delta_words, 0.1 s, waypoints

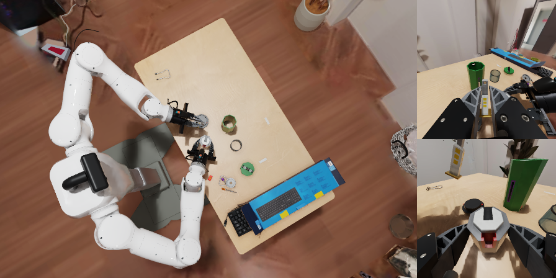R -15 1365 173, 22 49 84, 97 0 -26, 60. L -36 1240 251, 89 43 -17, -16 -6 -99, 12. Camera 1407, 0 99 14, 100 0 0

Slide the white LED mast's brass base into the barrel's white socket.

R left 1 tipaway 0 close 14 L right 1 down 2 near 8 tipright 4 close 12
